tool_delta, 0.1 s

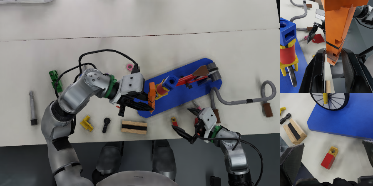R 135 796 32, -73 53 44, 65 33 68, 81. L 20 628 63, 86 42 -29, -13 -37 -92, 18. Camera 862, -1 99 15, 100 1 0

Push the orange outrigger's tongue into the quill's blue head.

R500500500 L515508516485512492482
